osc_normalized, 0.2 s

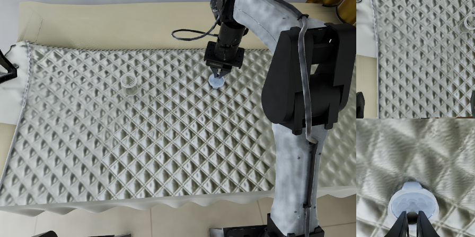R 459 -168 35, 0 0 -100, -31 -95 0, 11. L 276 278 293, 45 -1 -89, -1 -100 1, 98. Camera 57 -6 556, 44 -5 -90, -6 -100 3

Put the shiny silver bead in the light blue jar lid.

[-0.008, 0.002, -0.049, 0.000, 0.000, 0.000, 0.86, 0.000, 0.000, 0.000, 0.000, 0.000, 0.000, -1.00]
